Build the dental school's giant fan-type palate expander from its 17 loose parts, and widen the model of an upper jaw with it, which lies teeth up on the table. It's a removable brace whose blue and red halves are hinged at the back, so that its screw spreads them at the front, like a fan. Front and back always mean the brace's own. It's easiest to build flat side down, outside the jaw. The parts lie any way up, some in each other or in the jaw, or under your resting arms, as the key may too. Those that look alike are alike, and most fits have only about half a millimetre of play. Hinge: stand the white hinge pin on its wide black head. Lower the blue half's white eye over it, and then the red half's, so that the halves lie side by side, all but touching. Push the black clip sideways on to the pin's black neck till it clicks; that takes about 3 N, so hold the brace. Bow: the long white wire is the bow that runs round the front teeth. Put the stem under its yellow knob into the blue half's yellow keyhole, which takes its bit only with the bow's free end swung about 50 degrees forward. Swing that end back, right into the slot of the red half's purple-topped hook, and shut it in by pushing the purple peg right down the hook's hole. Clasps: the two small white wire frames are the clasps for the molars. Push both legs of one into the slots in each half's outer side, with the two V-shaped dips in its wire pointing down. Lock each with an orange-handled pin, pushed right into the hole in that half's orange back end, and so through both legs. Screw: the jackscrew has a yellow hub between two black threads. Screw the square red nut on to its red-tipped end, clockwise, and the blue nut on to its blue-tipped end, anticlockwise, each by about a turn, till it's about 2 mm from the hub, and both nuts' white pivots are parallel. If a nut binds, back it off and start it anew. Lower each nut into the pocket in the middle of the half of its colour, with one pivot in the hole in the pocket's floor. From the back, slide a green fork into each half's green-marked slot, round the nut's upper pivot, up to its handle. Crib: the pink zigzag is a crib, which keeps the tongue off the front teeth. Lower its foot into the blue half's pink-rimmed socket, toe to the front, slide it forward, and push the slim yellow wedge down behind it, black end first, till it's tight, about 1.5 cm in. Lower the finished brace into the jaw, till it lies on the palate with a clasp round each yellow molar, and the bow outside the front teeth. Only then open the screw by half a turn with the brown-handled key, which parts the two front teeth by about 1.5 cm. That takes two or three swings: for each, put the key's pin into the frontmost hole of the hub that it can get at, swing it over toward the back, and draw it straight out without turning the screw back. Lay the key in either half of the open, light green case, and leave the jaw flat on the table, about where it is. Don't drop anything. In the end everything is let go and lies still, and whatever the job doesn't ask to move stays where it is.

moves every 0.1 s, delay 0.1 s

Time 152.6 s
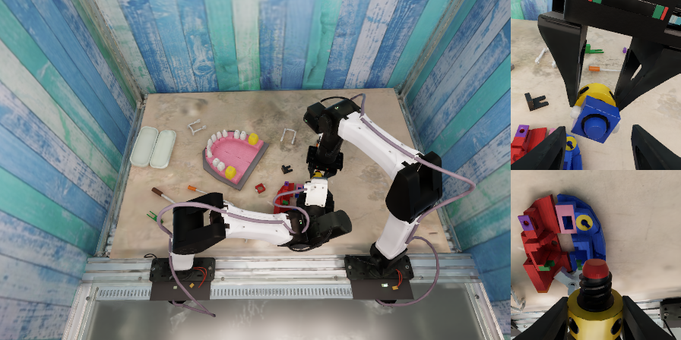C560 R544700353490598482597505476036 L542696344522532592597499477047

R499501502 L498500500518522567500
L498500500518522567500
L498500500518522567500
L498500500518522567500
L498500500519522567500
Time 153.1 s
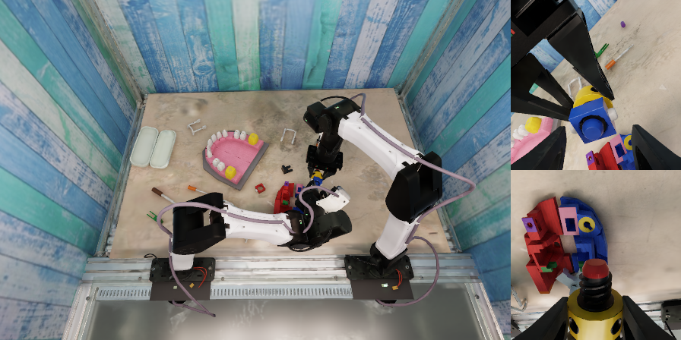C560 R543700353490598483597506476036 L542696344522532592557572461047

L498500500519522567500
L498500500518521566500
L498500500516518556500
L498500500513515547500
L498501500509510531500
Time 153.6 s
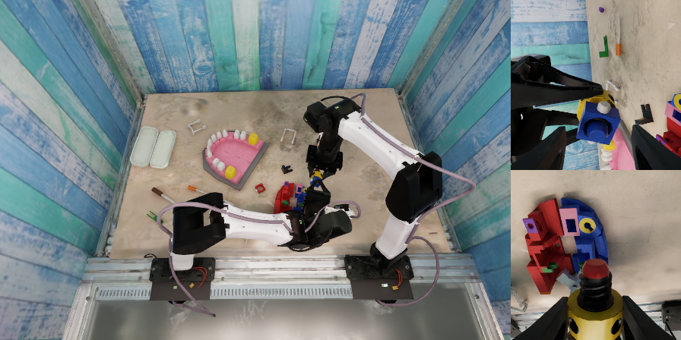C560 R543700353490598483597506476036 L542696344522532592482594471047

L498500500506505518500
L498500500503502508500
L498500500502500503500
hold
hold
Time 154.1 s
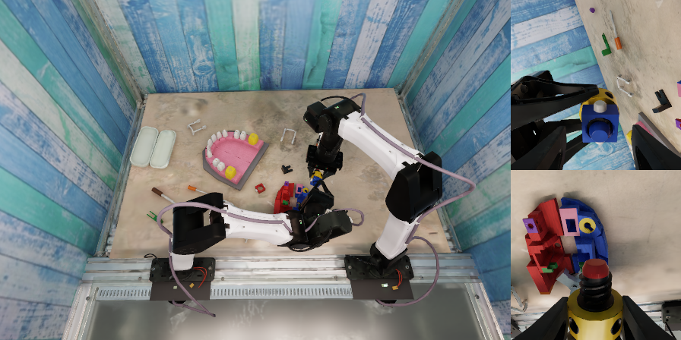C560 R543700353490598483597506476036 L542696344522532592466591476047

hold
hold
hold
hold
hold
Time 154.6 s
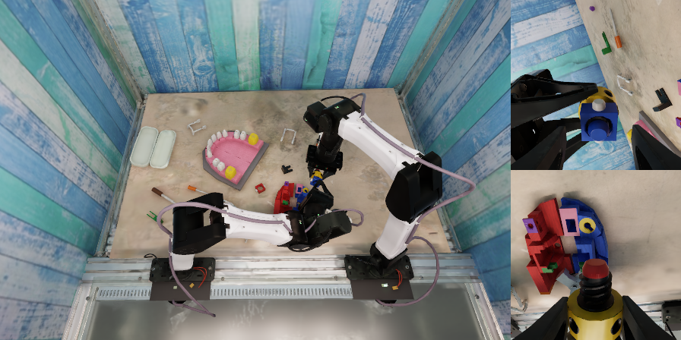C560 R543700353490598483597506476036 L542696344521532592466591477047

hold
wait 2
R501500499
R503500498
R502499495
R501498492
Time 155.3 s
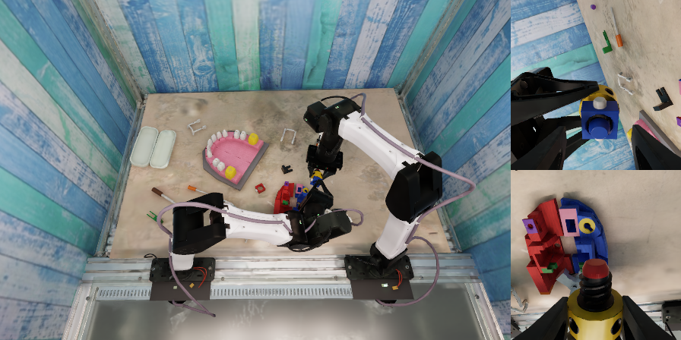C560 R544700353490598483597506476036 L542696345521531593466591477047

R500498493
R498495491
R498493490
R498493491
R498491490
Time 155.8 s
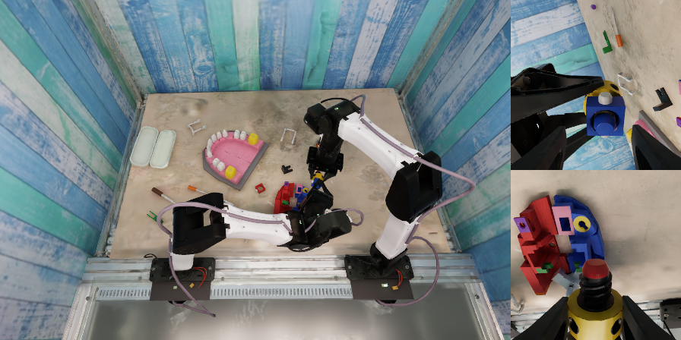C560 R544702352491598481597504475036 L542696345521531593467591477047

R497490490
R497489491503500501490
R498489492503500501490
R498489493503500502490 L500501500500500501492
R499488493503500502490 L500501500500500501492
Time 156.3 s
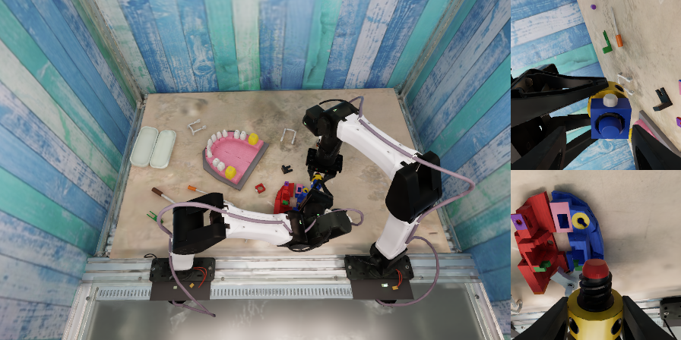C560 R544702351492598480597503476036 L542696345521531593467591477044

R499488493503500502490 L500501500500500501484
R499489495503500501490 L500501500500500501484
R499494495 L500501500500500501484
R498498495 L500501500500500501484
R499499495 L501503500499501501486
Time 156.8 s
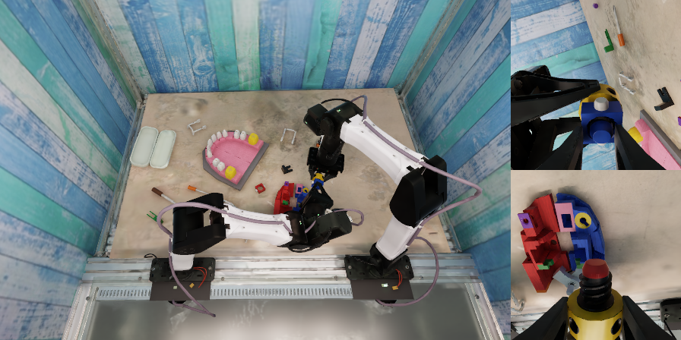C560 R544700351491598485597505476036 L541695344521530593467592478021

R499499495 L501503500499501501487
R500499495 L501503500499501501492
R500499496 L501503500499501501492
R500499495 L501503500499501501492
R500499496 L501503500
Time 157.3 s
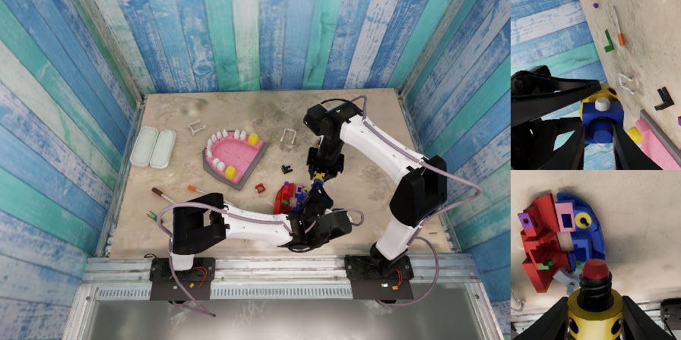C560 R544700351491598485597505476036 L541695344521530593467592478021

R500499496 L501503500
R500499496 L501502500
R500499496 L501502500
R500499496 L501502500
R500499496 L501502500
R500499496 L500502500
R500499496
R500499496
R500499496
R500499496
R500499496
R500499496
R500499497
R500499497
R500499497
R500499497 L500502500500501501528
R500499497 L500502500500501501528
R500499497 L499503500500500502519
R501502509504500500490 L497500501
R502506520507501499490 L497498501
